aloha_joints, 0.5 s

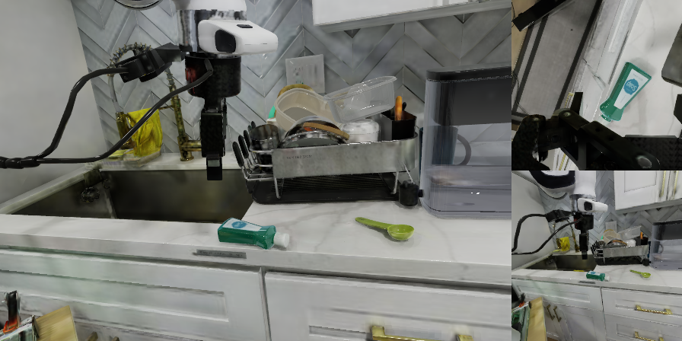R joints -9 -24 -6 -138 8 112 16, 400 -73 162, -4 16 -99, 55 83 11, 87. Camera 188 -498 306, 52 79 -32, 81 -58 -11
[-0.163, -0.411, -0.098, -2.411, 0.132, 1.948, 0.286, 1.00]

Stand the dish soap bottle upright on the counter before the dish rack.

[-0.186, -0.161, -0.137, -2.249, 0.235, 1.892, 0.418, 1.00]
